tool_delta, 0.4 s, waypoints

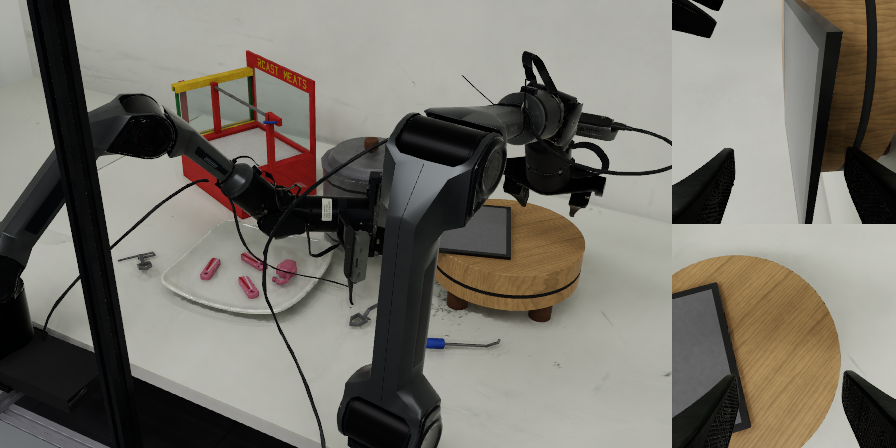R 303 520 974, 24 82 52, 90 0 -43, 62. L 127 598 1064, 99 7 7, -7 100 3, 67. Camera 711, 0 50 87, 100 0 0

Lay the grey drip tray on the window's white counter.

R500500500500500500499 L500500500500500500444
